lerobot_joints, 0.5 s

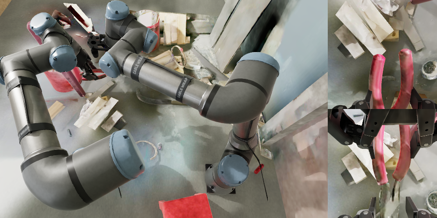R joints -29 -107 -77 -73 98 -49, 405 236 315, -2 27 -96, 94 34 7, 45. L joints -58 -66 -113 -90 74 -77, 382 310 313, 16 -22 -96, 94 34 8, 53. Camera -178 -17 1019, 48 0 -87, 4 -100 2
{"right_j1.pos": -28.8, "right_j2.pos": -106.9, "right_j3.pos": -76.7, "right_j4.pos": -73.3, "right_j5.pos": 98.4, "right_j6.pos": -48.5, "right_grip.pos": 51, "left_j1.pos": -57.6, "left_j2.pos": -66.0, "left_j3.pos": -112.7, "left_j4.pos": -90.4, "left_j5.pos": 74.3, "left_j6.pos": -77.2, "left_grip.pos": 61}

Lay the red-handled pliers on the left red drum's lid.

{"right_j1.pos": -32.6, "right_j2.pos": -103.0, "right_j3.pos": -77.4, "right_j4.pos": -77.6, "right_j5.pos": 98.0, "right_j6.pos": -48.9, "right_grip.pos": 54, "left_j1.pos": -57.8, "left_j2.pos": -68.8, "left_j3.pos": -109.0, "left_j4.pos": -89.4, "left_j5.pos": 74.5, "left_j6.pos": -79.5, "left_grip.pos": 15}
